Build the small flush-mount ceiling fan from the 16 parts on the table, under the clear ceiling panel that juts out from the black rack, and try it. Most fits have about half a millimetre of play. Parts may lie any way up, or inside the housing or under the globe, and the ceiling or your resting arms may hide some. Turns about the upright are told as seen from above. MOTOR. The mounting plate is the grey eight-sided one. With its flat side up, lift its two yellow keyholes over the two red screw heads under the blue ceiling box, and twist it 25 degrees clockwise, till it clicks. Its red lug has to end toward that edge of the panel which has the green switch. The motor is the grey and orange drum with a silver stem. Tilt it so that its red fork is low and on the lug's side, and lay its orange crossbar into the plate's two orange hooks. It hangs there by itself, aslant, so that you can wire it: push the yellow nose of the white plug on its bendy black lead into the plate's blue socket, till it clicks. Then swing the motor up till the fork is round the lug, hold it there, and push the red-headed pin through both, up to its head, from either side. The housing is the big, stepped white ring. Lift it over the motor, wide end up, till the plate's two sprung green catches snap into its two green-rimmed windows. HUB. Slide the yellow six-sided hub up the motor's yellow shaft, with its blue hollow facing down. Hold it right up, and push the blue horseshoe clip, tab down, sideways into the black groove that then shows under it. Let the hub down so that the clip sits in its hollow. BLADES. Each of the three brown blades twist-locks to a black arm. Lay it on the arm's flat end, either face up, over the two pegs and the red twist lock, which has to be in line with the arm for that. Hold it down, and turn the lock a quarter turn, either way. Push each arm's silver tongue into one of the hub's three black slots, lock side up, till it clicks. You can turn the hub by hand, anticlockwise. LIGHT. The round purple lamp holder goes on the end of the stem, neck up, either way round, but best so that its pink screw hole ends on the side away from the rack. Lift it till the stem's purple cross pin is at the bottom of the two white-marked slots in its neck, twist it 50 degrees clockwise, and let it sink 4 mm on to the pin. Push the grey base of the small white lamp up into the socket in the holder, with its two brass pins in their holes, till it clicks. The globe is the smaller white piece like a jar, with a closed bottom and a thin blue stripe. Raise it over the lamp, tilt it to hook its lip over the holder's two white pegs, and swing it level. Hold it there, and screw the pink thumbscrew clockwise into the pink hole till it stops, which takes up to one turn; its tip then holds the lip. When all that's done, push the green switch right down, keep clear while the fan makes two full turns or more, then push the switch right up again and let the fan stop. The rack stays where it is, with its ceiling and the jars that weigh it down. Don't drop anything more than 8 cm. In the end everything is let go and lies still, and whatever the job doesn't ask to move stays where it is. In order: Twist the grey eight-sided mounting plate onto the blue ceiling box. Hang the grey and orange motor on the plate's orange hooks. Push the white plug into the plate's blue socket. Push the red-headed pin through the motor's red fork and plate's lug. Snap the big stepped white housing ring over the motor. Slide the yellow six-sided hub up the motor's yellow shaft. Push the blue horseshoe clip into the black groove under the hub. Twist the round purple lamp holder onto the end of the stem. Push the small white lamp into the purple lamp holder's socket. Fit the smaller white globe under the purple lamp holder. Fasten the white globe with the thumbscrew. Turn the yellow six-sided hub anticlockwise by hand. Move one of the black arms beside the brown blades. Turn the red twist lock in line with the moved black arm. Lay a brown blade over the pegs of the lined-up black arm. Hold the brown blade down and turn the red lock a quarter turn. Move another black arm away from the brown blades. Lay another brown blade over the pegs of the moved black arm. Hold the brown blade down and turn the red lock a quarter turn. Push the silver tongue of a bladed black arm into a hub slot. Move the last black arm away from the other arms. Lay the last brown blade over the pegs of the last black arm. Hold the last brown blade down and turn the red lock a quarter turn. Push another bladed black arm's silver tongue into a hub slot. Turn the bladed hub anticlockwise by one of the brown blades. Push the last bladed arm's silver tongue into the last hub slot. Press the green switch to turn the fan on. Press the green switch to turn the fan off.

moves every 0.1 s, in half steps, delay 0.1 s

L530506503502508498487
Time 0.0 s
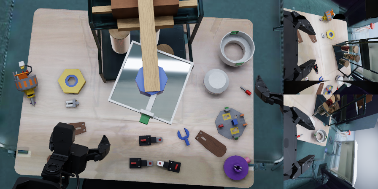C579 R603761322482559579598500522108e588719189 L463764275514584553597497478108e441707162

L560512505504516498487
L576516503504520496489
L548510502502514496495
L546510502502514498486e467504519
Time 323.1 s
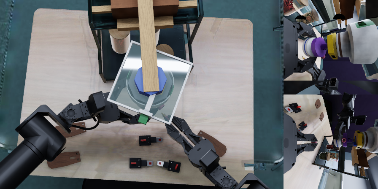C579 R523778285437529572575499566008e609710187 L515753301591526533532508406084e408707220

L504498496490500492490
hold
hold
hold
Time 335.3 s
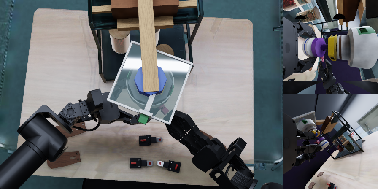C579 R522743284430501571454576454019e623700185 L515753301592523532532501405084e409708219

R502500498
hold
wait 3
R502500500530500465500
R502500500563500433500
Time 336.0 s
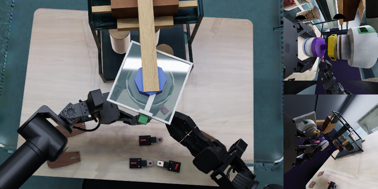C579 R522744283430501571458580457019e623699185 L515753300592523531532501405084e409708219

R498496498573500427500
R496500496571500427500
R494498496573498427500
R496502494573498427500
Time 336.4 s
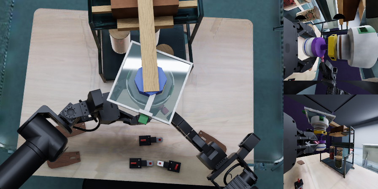C579 R523743284430501572509599508019e622700183 L515753300592523531532501405084e409708219

R498506496571500427500
R498506498571500425500
R498504500573500425500
R500504502573500427500
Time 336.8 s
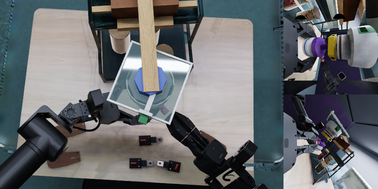C579 R522743283430501572557562554019e618703182 L515753300592523531532501405084e409708219

R502506502573500427500
R504504506573500425500
R504502506573500425500
R504500506575500425500
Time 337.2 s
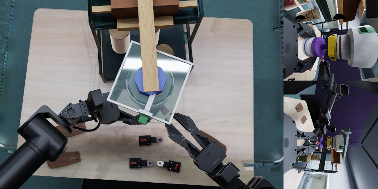C579 R522743282430501571571490570019e617704184 L515753300592523531532501405084e409708219

R506502506575500425500
R504498506575500425500
R504496504542500456500
R502494502512500489500
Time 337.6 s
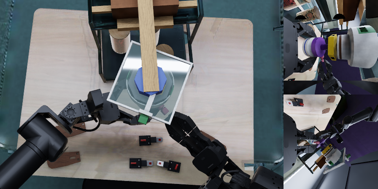C579 R522744283430501571548426548019e619703185 L515753300592523531532501405084e409708219

hold
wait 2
R494502504
R490502508
R488500511
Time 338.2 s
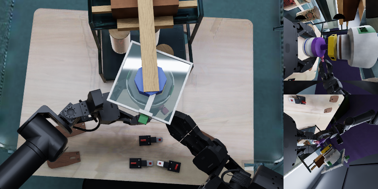C579 R522743284430500571546424545019e619703186 L515753300592523531532501405084e409708219

R488500511
R488502511
R488502511
R492502506500500500490
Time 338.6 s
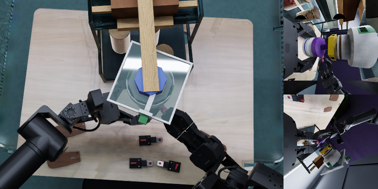C579 R520743286430500571546424545019e618705187 L515753300592523531532501405084e409708219

R496500502500500500490
R498502500498500500492
hold
hold
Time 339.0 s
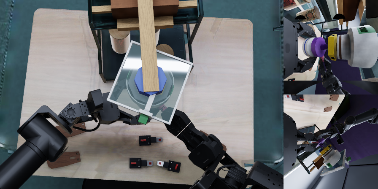C579 R519744287430501571546424546008e617705187 L515753300592523531532501405084e409708219

hold
hold
R500500498500500500492
R500500498500500500492
R500500498500500500493
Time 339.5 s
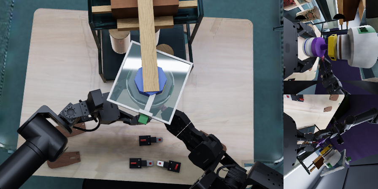C579 R519743286430501571546424546008e617705187 L515753300592523531532501405084e409708219

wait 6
R500500500469502533493
R500500500437502567493
R498502500425500577493
R498500500425500577493
